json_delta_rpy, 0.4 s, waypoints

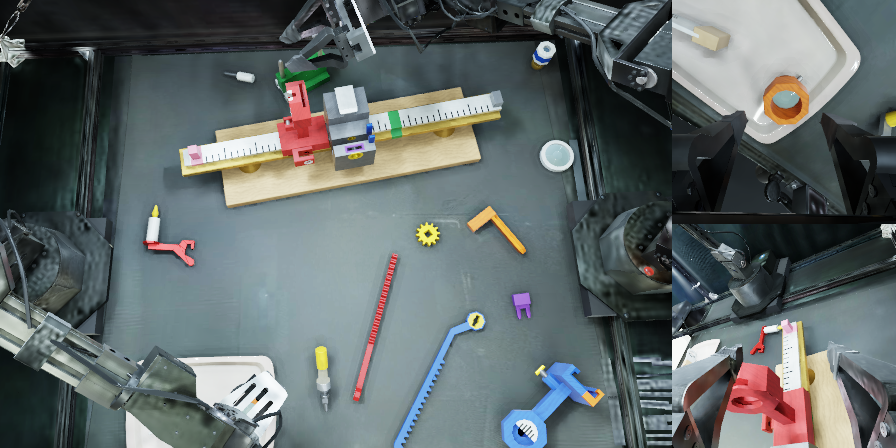R 265 62 223, -28 93 -25, 88 14 -46, 65. L -220 145 72, -1 -1 -100, 70 -72 1, 60. Camera -171 13 885, 27 -1 -96, -3 -100 0

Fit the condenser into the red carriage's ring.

{"right": {"position": {"x": 0.0, "y": 0.0, "z": -0.2}, "rotation": {"roll": 0.0, "pitch": 0.0, "yaw": 0.1}}, "left": {"position": {"x": 2.3, "y": 0.5, "z": -33.0}, "rotation": {"roll": 0.3, "pitch": -0.4, "yaw": 0.5}, "grip": 0.94}}
